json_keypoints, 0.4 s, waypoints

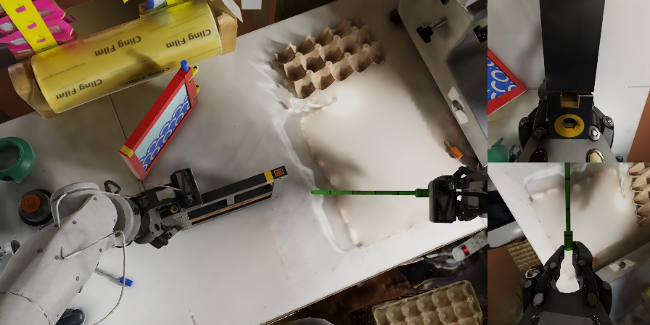R 288 -419 111, 41 40 -82, 89 -39 25, 15. L 434 47 69, 0 -47 -88, -100 2 -1, 19. Camera 200 2 1063, 28 -12 -95, -39 -92 0
{"right": {"points": [238.6, -467.1, 209.5, 272.5, -411.9, 107.0, 303.1, -425.5, 115.6]}, "left": {"points": [434.9, 103.7, 175.1, 414.9, 47.8, 69.0, 453.8, 46.9, 69.3]}}

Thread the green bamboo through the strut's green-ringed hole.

{"right": {"points": [283.2, -467.5, 207.7, 323.3, -413.4, 107.9, 341.5, -418.0, 114.8]}, "left": {"points": [435.4, 104.2, 174.9, 422.7, 48.2, 68.9, 447.0, 47.6, 69.1]}}
